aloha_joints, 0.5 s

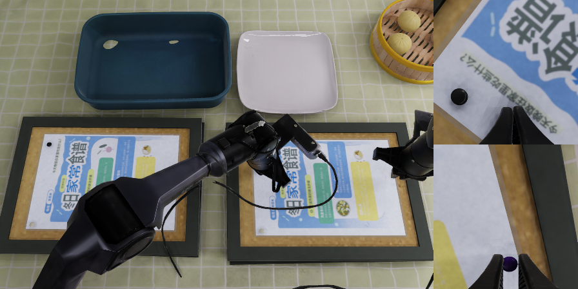R joints -14 97 -62 0 53 1, 315 -369 66, 8 -1 -100, -23 -97 0, 9. L joints -52 131 -112 2 60 -1, 334 -100 42, 16 -18 -97, -77 -64 -1, 0. Camera 3 -7 866, 41 1 -91, 2 -100 0
[-0.910, 2.291, -1.948, 0.035, 1.045, -0.023, 0.00, -0.237, 1.694, -1.074, -0.009, 0.931, 0.024, 0.09]

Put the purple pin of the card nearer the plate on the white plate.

[-0.912, 2.308, -1.957, 0.031, 1.060, -0.024, 0.00, -0.151, 1.845, -1.357, -0.004, 0.996, 0.018, 0.00]
